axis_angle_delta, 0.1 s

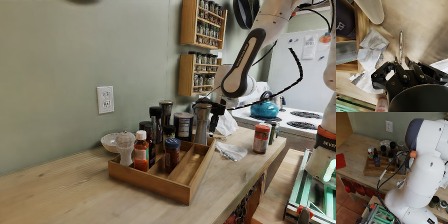R 444 12 21, 12 5 -99, 40 -92 0, 33. Camera 59 753 327, 66 -71 -24, -73 -69 3

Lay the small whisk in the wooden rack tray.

position: 0.1 0.0 -0.9; rotation: 0.38 0.08 0.92 0.9; gripper: 3.4
